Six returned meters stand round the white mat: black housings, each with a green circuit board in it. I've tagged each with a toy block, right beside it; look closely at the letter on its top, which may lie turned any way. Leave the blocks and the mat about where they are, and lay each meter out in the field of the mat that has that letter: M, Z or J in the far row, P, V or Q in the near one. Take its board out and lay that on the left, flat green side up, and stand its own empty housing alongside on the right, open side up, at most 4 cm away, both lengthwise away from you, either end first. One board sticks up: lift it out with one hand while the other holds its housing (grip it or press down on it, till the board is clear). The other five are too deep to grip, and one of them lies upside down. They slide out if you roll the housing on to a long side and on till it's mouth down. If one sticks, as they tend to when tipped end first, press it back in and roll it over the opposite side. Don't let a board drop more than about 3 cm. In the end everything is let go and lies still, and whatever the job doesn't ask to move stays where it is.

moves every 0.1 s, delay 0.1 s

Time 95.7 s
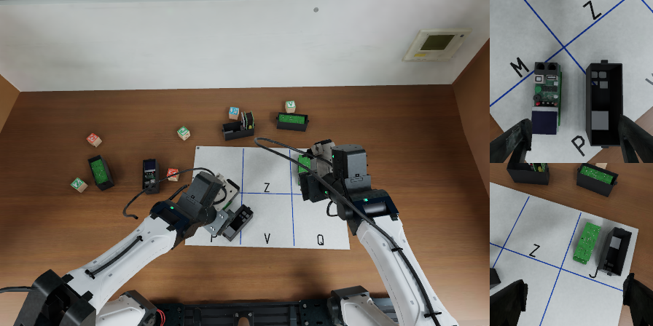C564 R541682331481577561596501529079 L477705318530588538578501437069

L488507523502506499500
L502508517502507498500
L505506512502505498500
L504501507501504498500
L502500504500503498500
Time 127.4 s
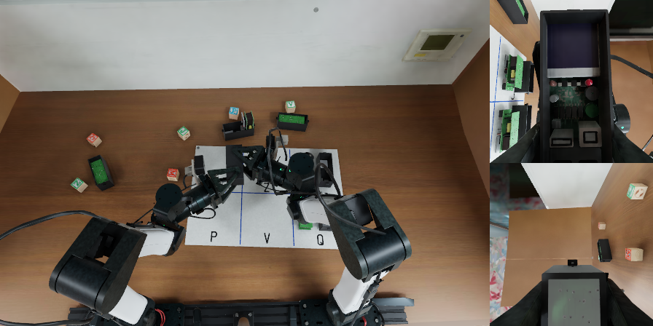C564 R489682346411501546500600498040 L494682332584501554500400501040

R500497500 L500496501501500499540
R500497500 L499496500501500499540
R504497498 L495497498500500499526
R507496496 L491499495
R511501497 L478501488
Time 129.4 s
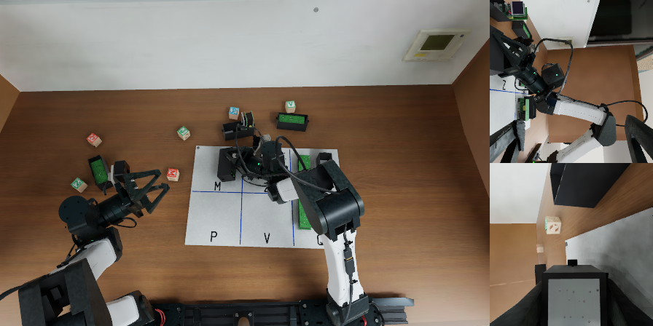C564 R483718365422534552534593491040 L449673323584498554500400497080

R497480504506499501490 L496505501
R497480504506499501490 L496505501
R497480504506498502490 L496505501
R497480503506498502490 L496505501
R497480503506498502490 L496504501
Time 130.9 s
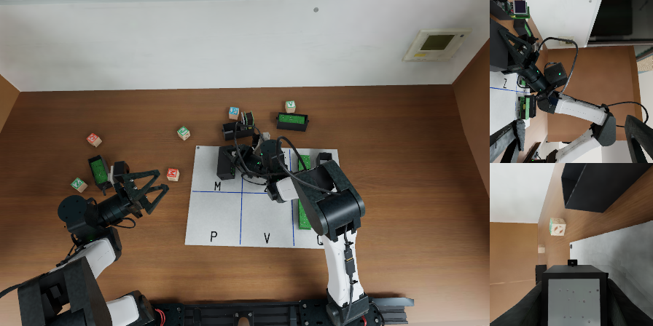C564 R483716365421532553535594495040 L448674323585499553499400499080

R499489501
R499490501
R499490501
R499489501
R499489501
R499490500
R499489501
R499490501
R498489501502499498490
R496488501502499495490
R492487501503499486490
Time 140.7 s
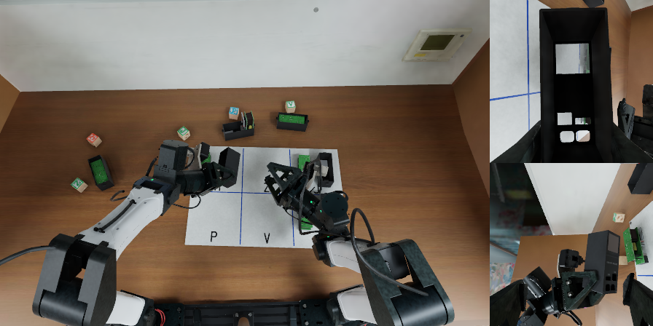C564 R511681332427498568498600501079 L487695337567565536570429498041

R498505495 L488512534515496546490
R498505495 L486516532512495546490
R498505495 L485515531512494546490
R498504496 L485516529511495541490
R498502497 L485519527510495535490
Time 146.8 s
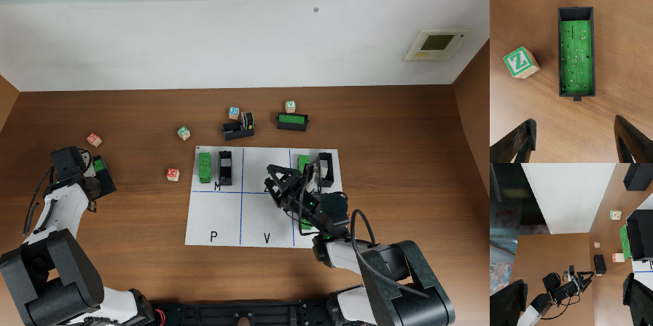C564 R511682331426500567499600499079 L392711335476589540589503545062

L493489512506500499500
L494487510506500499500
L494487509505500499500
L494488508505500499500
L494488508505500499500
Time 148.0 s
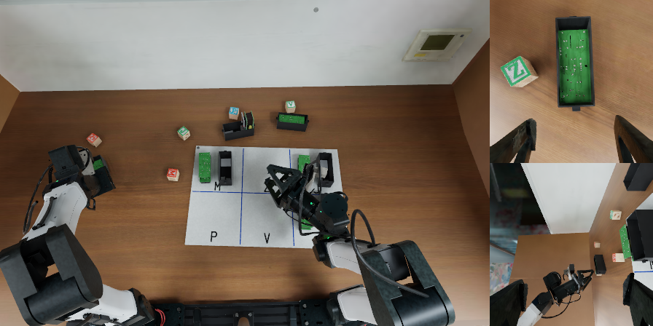C564 R511682331426500567499600499079 L391710337477587543590502544062

L497493504
L497493504
L497493504
L497493504
L498494504
L498495503
L499497501
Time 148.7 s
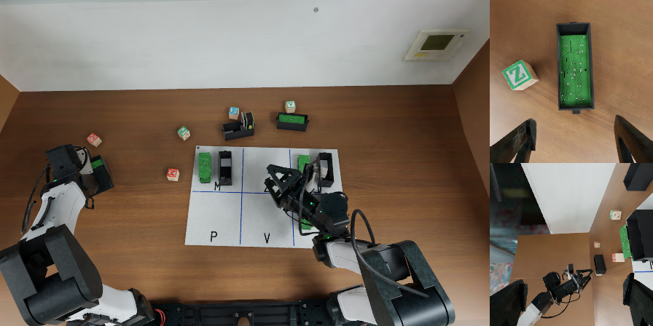C564 R511682331426500567499600499079 L390709338478587544590501544062

L499497501
L500498500
L500498500
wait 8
L500503501500499500500
L500507501
L499518503498498500500
L500530503497497499500
L498540505495497499500
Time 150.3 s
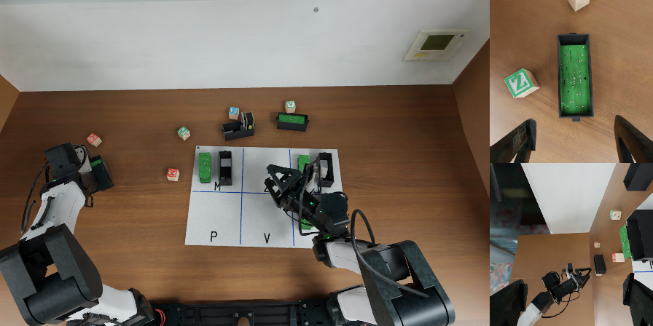C564 R511682331426500567499600499079 L388710342476585547589500545062

L497543507495496499500
L496540507496497499500
L496533509497498499500
L497523507
L498517506
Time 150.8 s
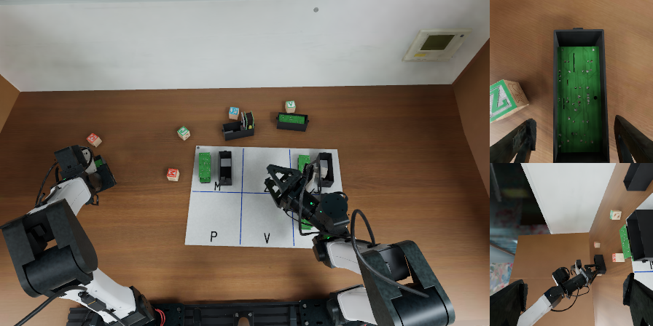C564 R511682331426500567499600499079 L386721345476586545589500546062

L499510504
L500509502
L501509500499499500465
L501509500499499500465
L502510499498498500482
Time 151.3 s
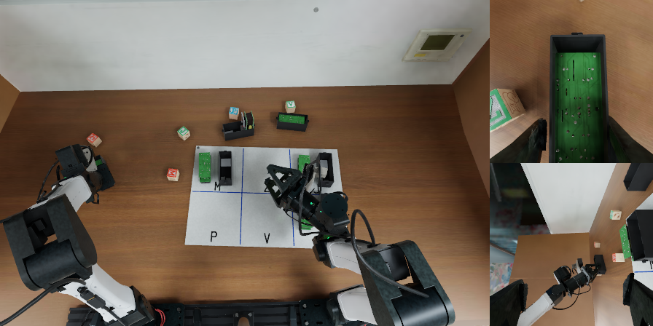C564 R511682331426500567499600499079 L386721347476585546589500546041

L501510498497498500487
L501510498497498500487
L501510498497498500487
L502503497
L502496497
L503479496498499500490
L505462496
L516451496502502496490
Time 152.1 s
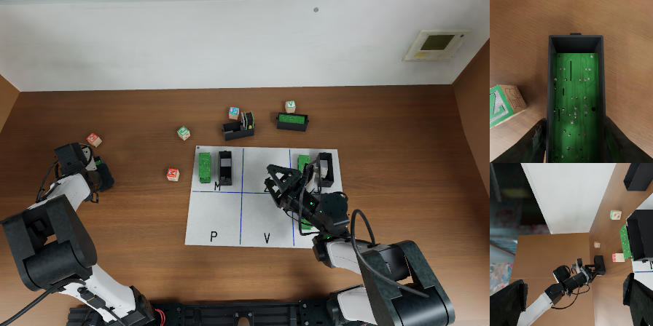C564 R511682331426500567499600499079 L387720344478589540588501547040

L523442502507503492490
L544449502510507483490
L564461500511511474490
L581472496511513466490
L591476492510515462490
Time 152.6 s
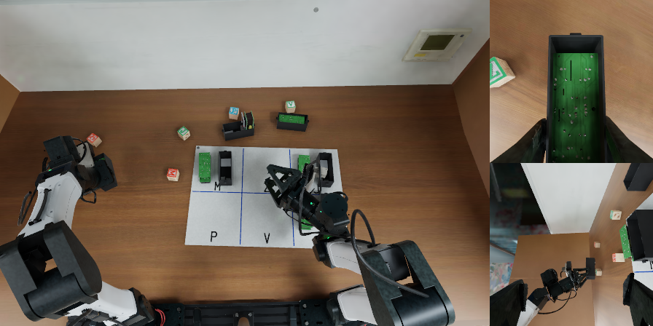C564 R511682331426500567499600499079 L404703341503588547589476539040

L597479486509515459490
L600480483508515457490
L600478481507515456490
L600476479506515456490
L597473479506515456490
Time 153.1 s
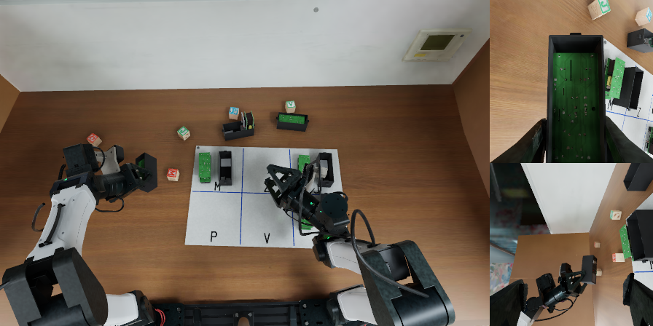C564 R511682331426500567499600499079 L438696336550571550573435519040

L594472476505515456490
L589474473502515457490
L584476469498515458490
L576480468494515461490
L568484466490514464490
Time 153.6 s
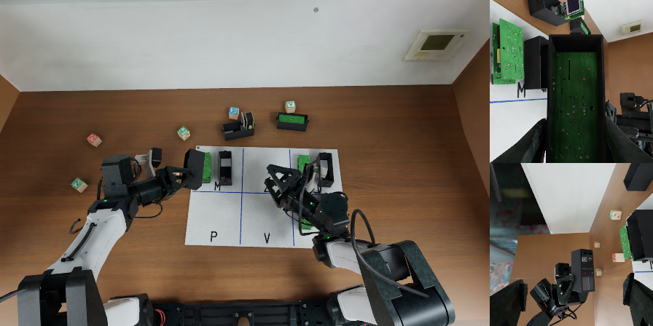C564 R511682331426500567499600499079 L467687333580535548542409495040

L559489467487514468490
L552498469483513472490
L543507474480512477490
L537510478480510481490
R496499497500500500515 L526510483483507487490
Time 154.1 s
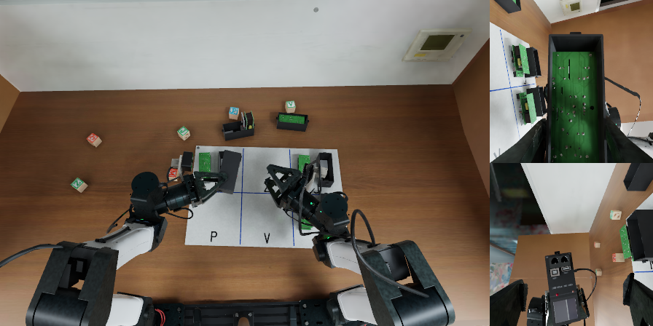C564 R511682331426500567499600499083 L489679325595501532505401488040

R491499494500500500515 L518511487485504492490
R480498492501500500507 L509510491488502496490
R472496492 L504508494492501498490
R469496501501504500500 L502508494495500499490
R469496513501505500500 L502507494496500500490
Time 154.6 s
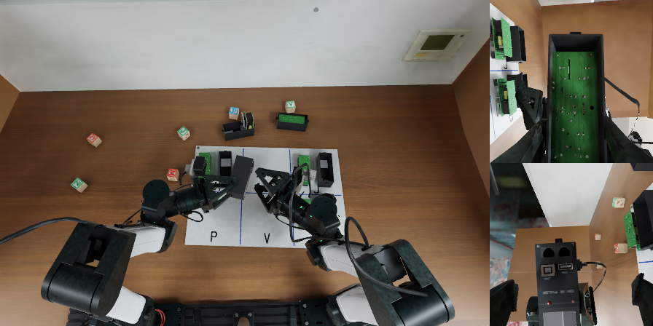C564 R501681328423500564499600499094 L492679323595498530499400497040

R474500523500506500500 L502508494497500500490
R478503525499506499500 L502508493497500500490
R486503520499505499500 L502508493497501500490
R491501514500504500500 L502508493497501501490
R496503507 L502508493497501501490
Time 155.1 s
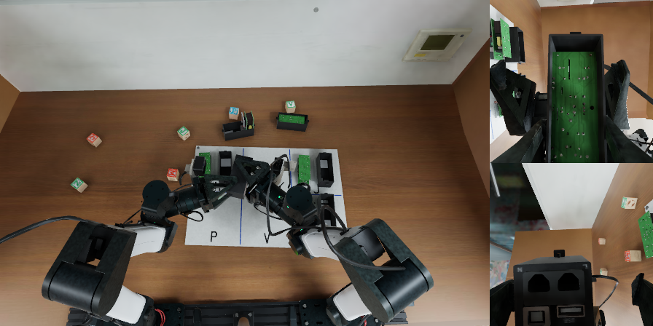C564 R491681336425500567499600499094 L492679324595498530498400498040

R498504503 L502508493
R500502501 L502507493
L502507493
L502507493
L502507493
L502507493
L502507494
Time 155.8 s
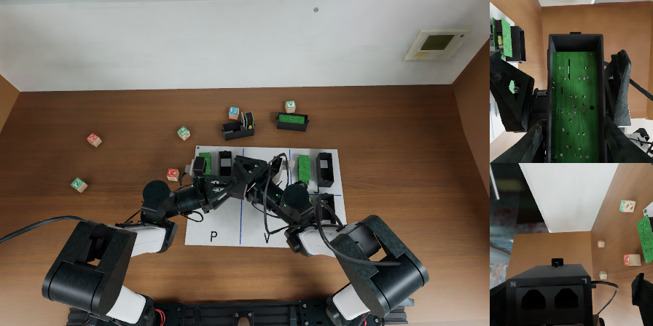C564 R491682337426500568499600499094 L493680323595499530499400499040

L501504496
L500502498
L500502498
L500502498
L500502499
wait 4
R502500498
R504500496500501499500
R508499492
R512498488500502498500
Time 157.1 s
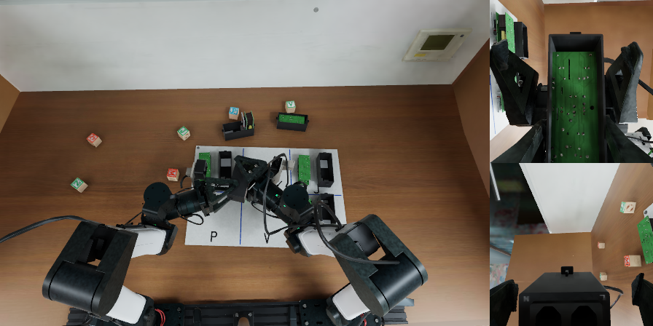C564 R491681336427500568499600499094 L493681322595499530499400500040

R512498488500502498500
R510499490500503498500
R507502494499502499460
R506504495499501499460
R505504496499501499460
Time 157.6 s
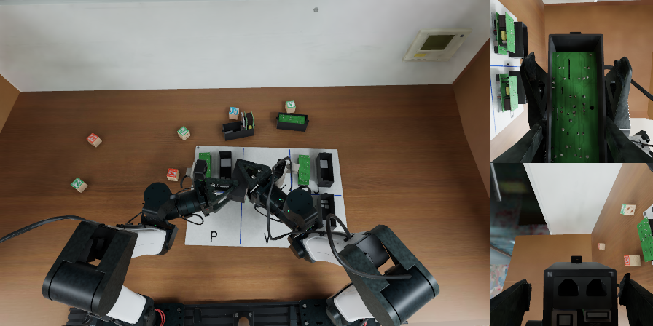C564 R493680334428500570500600501055 L493681322596499530499400500040

R505504496499501499472
R504503496499501499483
R504502496499500499487
R504501496499500499487
R504501496499500500487
R504501496 L499500500500500500540
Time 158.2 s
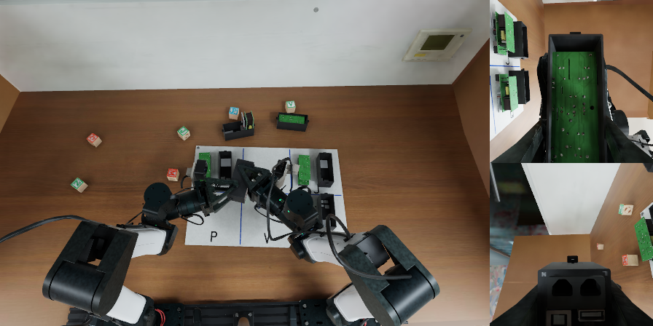C564 R494681334428501570501600500040 L493681322596499529499400500047

R504502496 L499500500500500500540
R506500495 L494500498500500500526
R508499494 L489500496
R510506489500499498490 L476500492
R512511485500497495490 L464498489501499501500
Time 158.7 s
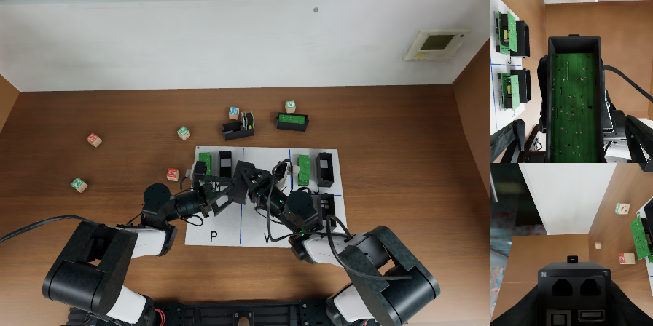C564 R494682333428503570502600498040 L490683321595500531500400502080

R507530481499491487490 L461495487502500504500
R503542479499487481490 L464494486503501507500
R499554480499485478490 L471492487507502510500
R496562482499484478490 L476489490511501513500
R497558487499488484490 L479485496516501516500
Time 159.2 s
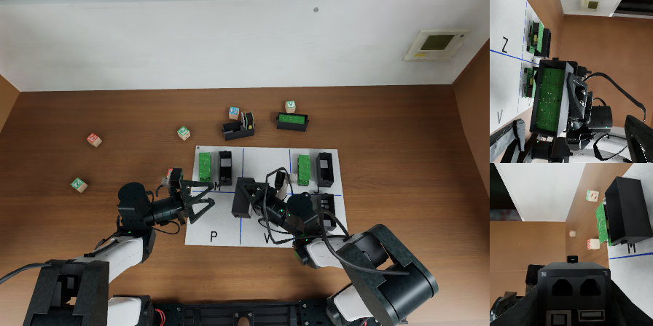C564 R494700326423522559525597496040 L476687317593515534510402517080

R500548490500491490490 L477477504521500518500
R502529494501495495490 L472477508523499523500
R503520495500497497490 L466480510523497527500
R504508496 L457481512524496534500
R504504496 L450483514523494540500
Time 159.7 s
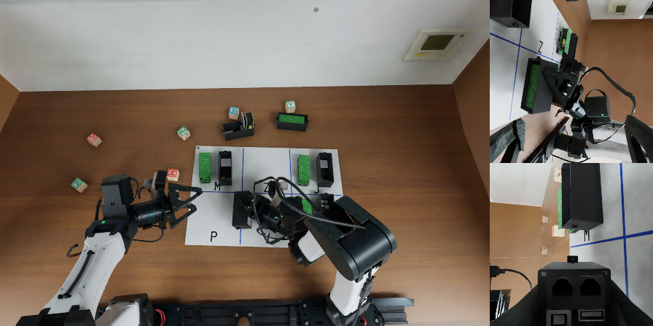C564 R493714325421530554534594498040 L463685316583541538539409514080

R504502496 L444485515522494545500
R504501497 L439488514519492549500
R504502496 L435491513515491550500
R504501496 L433492511511489551500
R504501496 L430491509509487550500
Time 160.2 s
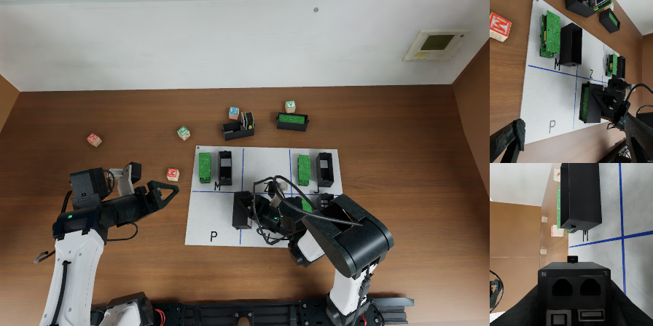C564 R493714325421530554534594498040 L442684319545572554582444507080

R504501496 L428491507507485550500
R504501496 L432490505506485547500
R504501496 L436488504505486543500
R504501496 L449486504505489533500
R504501497 L462488501503491525500
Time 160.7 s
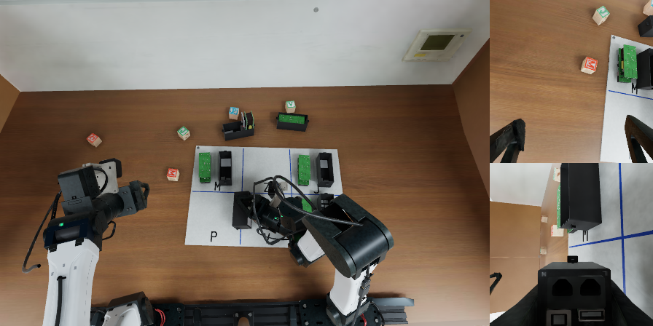C564 R493714324421530554534594498040 L421684321497579562598491517080

R503500498 L476490500502494515500
R502499499 L486492500502496508500
R502499499 L493492501503498504500
R502499499 L496492501503498503500
R502499500 L497492501503499502500
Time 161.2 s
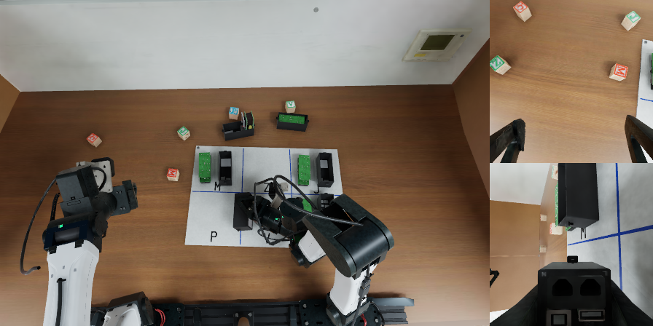C564 R494714324421530553534594498040 L417683321487578561598500520080

R502499500 L498493501503499501500
R502499500 L499493501503499500500
R502499500 L499493501503499500500
R502499500 L499493501503499500500
R502499500 L499493501503499500500
R502499500 L499493501503499500500
L499493501503499500500
L499494501
L499496501
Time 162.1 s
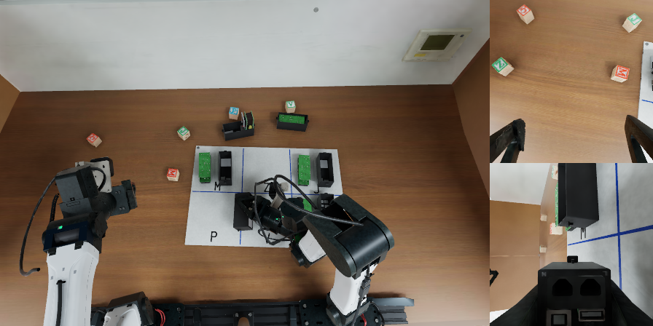C564 R494714324421530553534594498040 L417682321487577562598500520080

L499497501
L499498501
L499498501
L499498501
L499498501
L499498501
L499498501
L500498501
L500498501
L500498501
R498496502501500499490 L499498501
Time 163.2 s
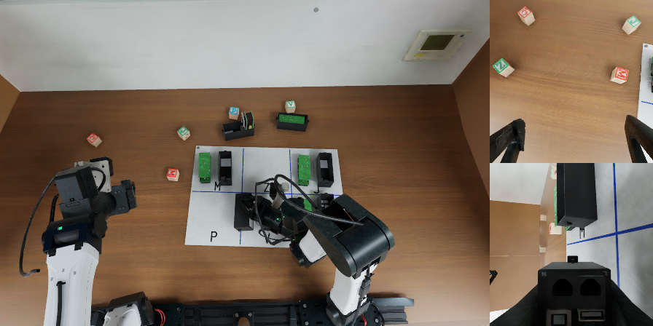C564 R494714324421530553534594497040 L417682321487577563598500521080

R496494504501501497490 L499498501
R492493506502501489490
R487490509504502483490 L500498501
R481485512508501476490
R478484514510501470490
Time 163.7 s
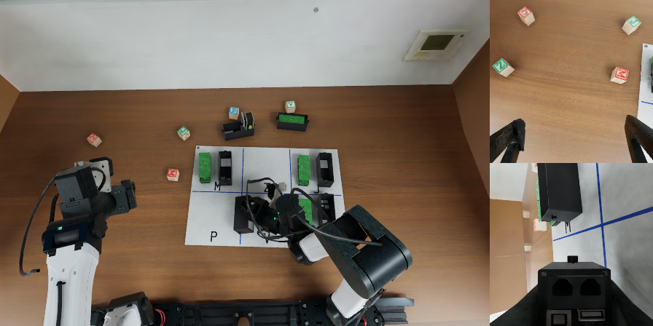C564 R492717322429552548555583490040 L417682321487577563598500521080

R480487514510501464490
R482488515510502461490 L500498501
R483486516511502460490 L500498501
R483485517511502460490 L500498501
R486484517510503461490
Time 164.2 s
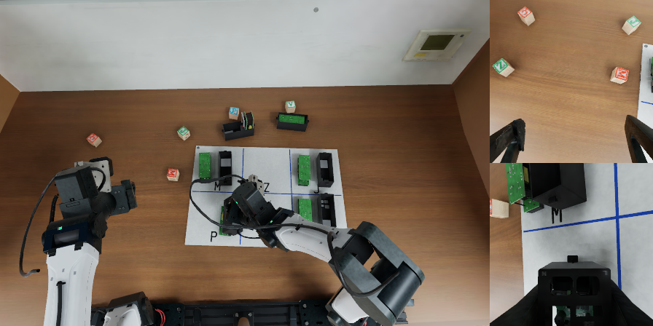C564 R485715321464582545590543493040 L417682321487577563598500521080

R489483515509503463490
R495477514509503477490 L504498501501501497515
R500476513509503490490 L509499501501501494515
R511482508506503507490 L524500502501503484507
R517483504505501520490 L537501503502505475500
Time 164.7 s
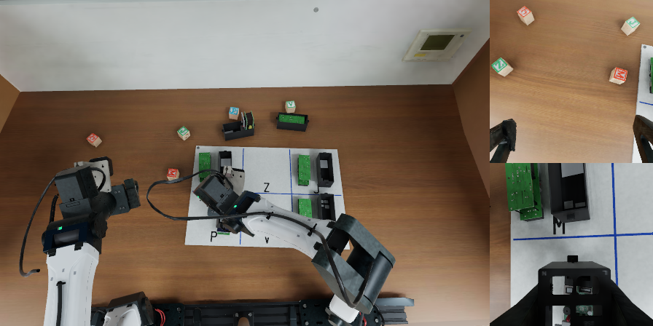C564 R483710324481585549597525494040 L418682321489577563598496521094

R523485500503500531490 L553502503502508464500
R525493495500499534490 L565504503502510457500
R520501490496496534490 L572507502501512453500
R516503488494493535490 L576512499499512450500
R507496496493491536490 L576516495496513449500
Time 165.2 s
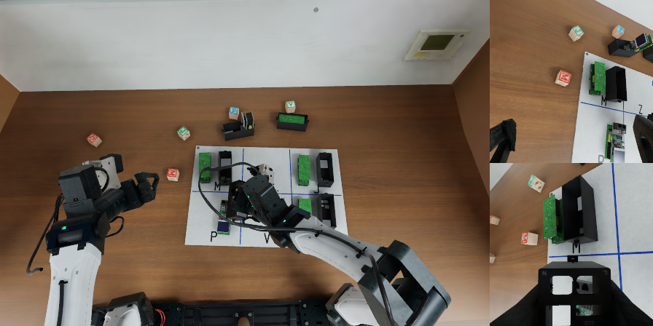C564 R494701329442555560567574498040 L440680326534563570584447508094

R499490503493489537490 L575515492495513449500
R488479515492487538490 L571515489493513451500
R483479522489485538490 L566516485490513453500
R482479525487485535490 L558518484487512457500
R480470529488486534490 L552520483484511461500
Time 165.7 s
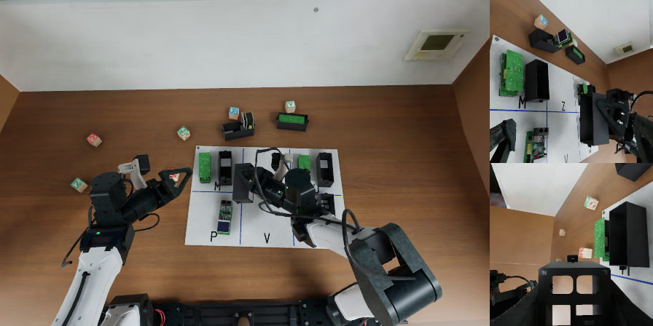C564 R493687341417514554521598507040 L464678328570526566544411488094

R483475522489488526490 L545522483482510466500
R487487515489491518490 L539524485481510470500
R491499507489494510490 L535525488482509474500
R494502506492496505490 L534526491482508477500
R496503506494498502490 L535525497482506482500
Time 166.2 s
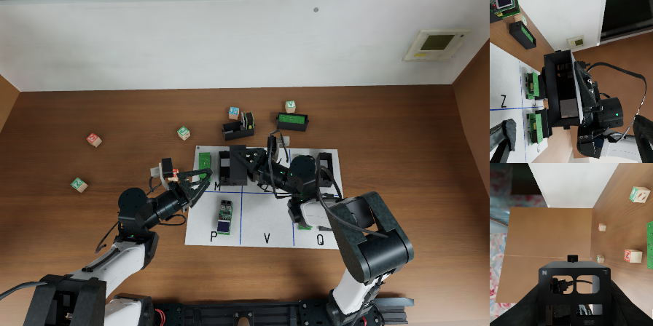C564 R490681344411500546501600502040 L479678327583500556511402485094

R497502507497499501490 L535524505483503487500
R497503507 L533518513487500493500
R497504507 L531509520492498496500
R497504507 L523503518497498498500
R497504507 L516504513497498500500
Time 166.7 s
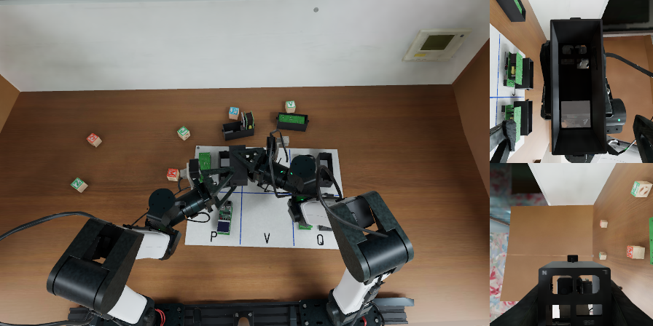C564 R489681344411500545500600501040 L493682331585498552499400498094

R497504507 L508506507497498500500
R497504508 L505507503
R498503506 L503509500
R499502504 L503508499
R499501503 L503506498
